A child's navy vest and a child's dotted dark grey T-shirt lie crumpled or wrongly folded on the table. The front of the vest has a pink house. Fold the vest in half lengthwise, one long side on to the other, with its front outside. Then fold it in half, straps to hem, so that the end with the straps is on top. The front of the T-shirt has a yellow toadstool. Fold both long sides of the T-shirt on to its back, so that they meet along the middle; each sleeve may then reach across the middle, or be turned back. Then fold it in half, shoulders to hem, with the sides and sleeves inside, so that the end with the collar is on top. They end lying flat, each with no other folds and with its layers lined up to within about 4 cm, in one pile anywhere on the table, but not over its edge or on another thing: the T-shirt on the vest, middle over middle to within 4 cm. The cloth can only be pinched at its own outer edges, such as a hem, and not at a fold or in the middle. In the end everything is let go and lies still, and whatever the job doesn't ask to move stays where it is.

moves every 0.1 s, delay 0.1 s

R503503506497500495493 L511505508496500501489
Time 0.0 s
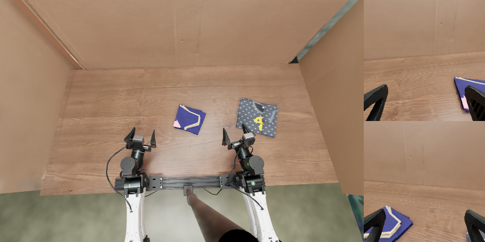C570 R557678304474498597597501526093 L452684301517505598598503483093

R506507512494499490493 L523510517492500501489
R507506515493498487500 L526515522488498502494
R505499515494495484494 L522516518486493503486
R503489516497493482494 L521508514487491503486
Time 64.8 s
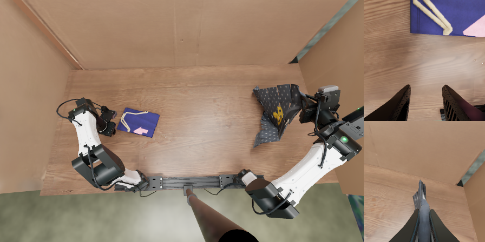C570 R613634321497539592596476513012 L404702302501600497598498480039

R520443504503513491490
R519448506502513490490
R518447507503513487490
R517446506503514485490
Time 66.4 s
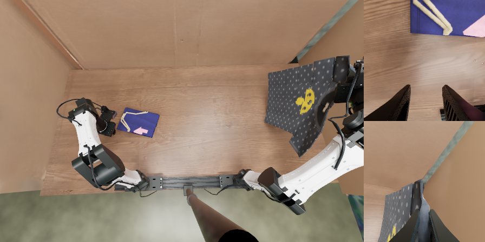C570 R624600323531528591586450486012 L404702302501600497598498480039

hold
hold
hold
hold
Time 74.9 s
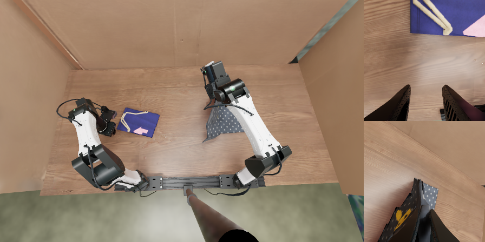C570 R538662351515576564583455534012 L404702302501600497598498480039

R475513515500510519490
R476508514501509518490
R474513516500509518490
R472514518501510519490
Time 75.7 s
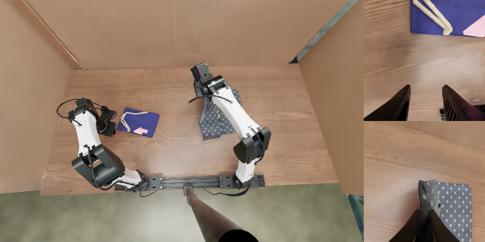C570 R525680359509582556596478517012 L404702302501600497598498480039

R476509516502508513490
R476510514502507511490
R473510515503507510490
R467517517503507509490
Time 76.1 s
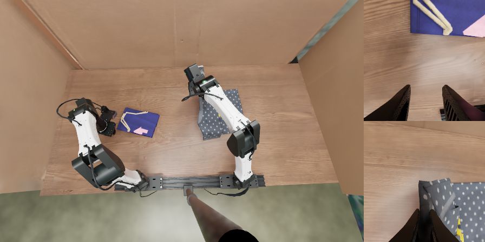C570 R519688364507583555599486508012 L404702302501600497598498480039

R466523515503507507490
R467523514503507504490
R469520514504506503490
R479508512504505502490
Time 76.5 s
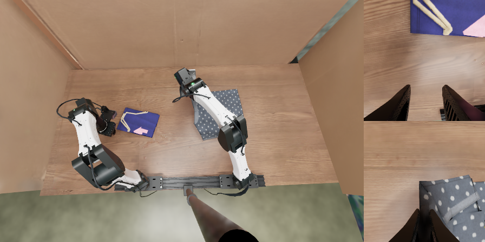C570 R508700367507584554599490502012 L404702302501600497598498480039

R480509511504505504490
R478510513505506506490
R472518513504507508490
R478513510503505506490
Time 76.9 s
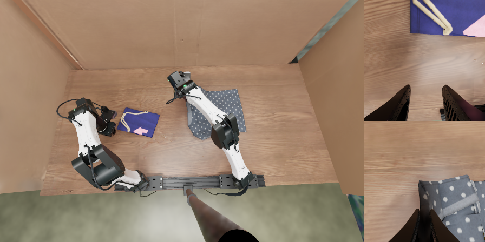C570 R501706369508584554600492498012 L404702302501600497598498480039

R479516509505505505490
R479516510509505505490
R479519510509506504490
R487521503505505501490
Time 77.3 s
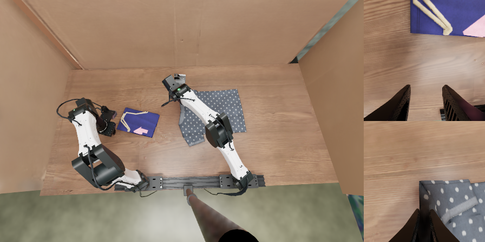C570 R493713371506581559600498493012 L404702302501600497598498480039

R493526501504505499490
R496523503506504499490
R498521502506504499490
R499521500504504498490
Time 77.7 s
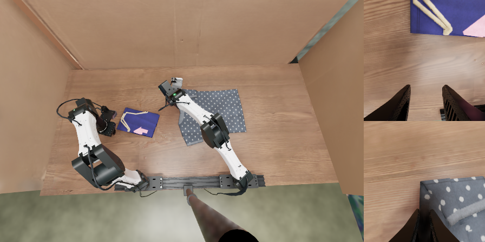C570 R489719372507577563599500489012 L404702302501600497598498480039

R499519499503503498490
R499516500503503498490
R500514500503502498490
R500514501503502499490
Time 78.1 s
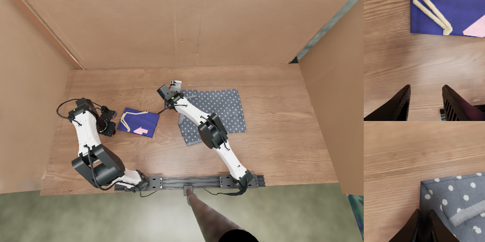C570 R488724371509575566599499487012 L404702302501600497598498480039

R500514500502502499490
R500515500502502498490
R500512500
R501510499
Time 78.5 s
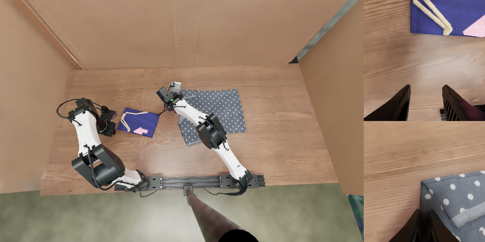C570 R487726372510573568599499485012 L404702302501600497598498480039

R502507500
R502506501
R502505501
R501505501
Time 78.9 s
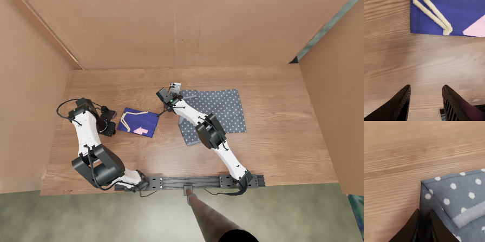C570 R487727371511572568599499485012 L404702302501600497598498480039

R502505500
R501504500
R501503500
hold
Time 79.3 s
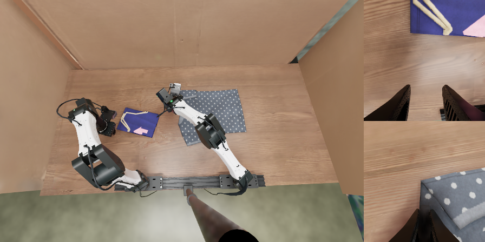C570 R488728371512572568599498485012 L404702302501600497598498480039

hold
hold
hold
R500499500500500500528
R500499500500500500528
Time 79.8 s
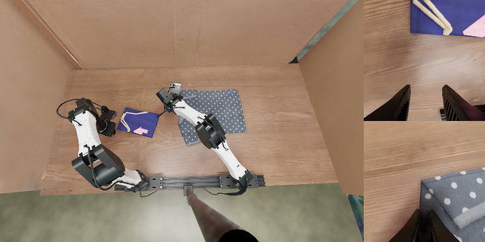C570 R488729371512572568599498485015 L404702302501600497598498480039

R500499500500500500520
hold
hold
hold
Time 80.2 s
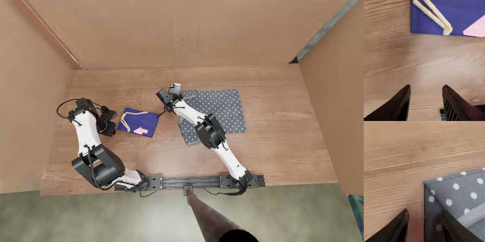C570 R488729371512572568599498485039 L404702302501600497598498480039

R499487494
R498475488
R502472489499492498500
R503465495500484498500
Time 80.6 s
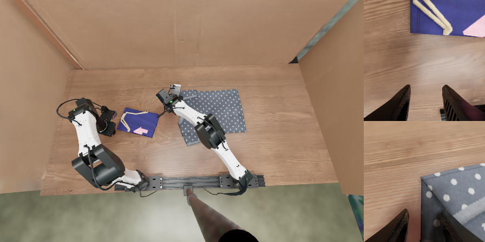C570 R489730369514574566599495485039 L404702302501600497598498480039

R505457502501478498500
R506455504500474497500
R510459506498473495500
R512464506497472494500
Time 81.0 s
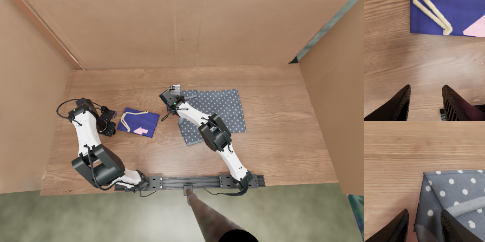C570 R490726367505574567599490504039 L404702302501600497598498480039

R510468505497471494500
R508470503498470495500
R507471503498470495500
R506472502499469496500
